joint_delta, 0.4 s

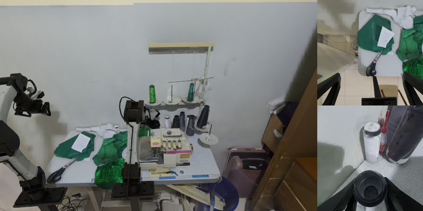R joints -5 132 80 5 39 33, 524 -374 105, 47 -68 -57, -81 -58 2, 40. L joints 13 78 98 -85 6 12, 273 265 396, 44 -1 -90, -1 -100 1, 98. Camera -509 -311 886, 86 -6 -51, -8 -100 -1

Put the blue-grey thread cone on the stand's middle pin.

R492460424605502511494
